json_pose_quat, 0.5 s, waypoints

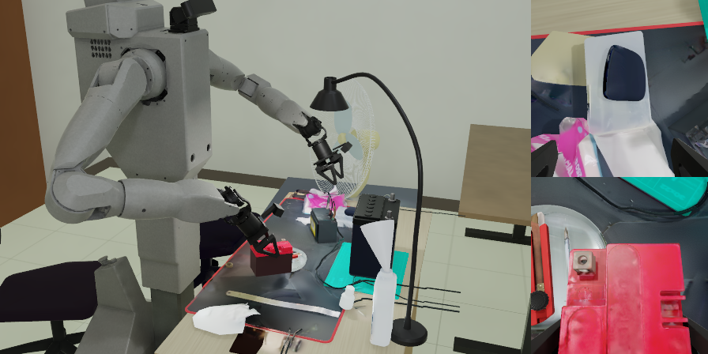R 447 -175 97, 50 36 -79, 60 -80 0, 70. L 528 301 166, 53 -7 -84, -12 -99 1, 75. Camera 969 -1652 896, -32 88 -34, 94 34 0
{"right": {"position": [0.447, -0.175, 0.097], "rotation": [0.100, -0.898, -0.297, -0.309], "gripper": 0.070}, "left": {"position": [0.528, 0.301, 0.166], "rotation": [0.021, 0.958, -0.056, 0.279], "gripper": 0.075}}

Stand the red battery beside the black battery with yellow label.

{"right": {"position": [0.412, 0.031, 0.113], "rotation": [0.165, -0.827, -0.438, -0.311], "gripper": 0.029}, "left": {"position": [0.526, 0.300, 0.163], "rotation": [0.022, 0.958, -0.055, 0.280], "gripper": 0.076}}
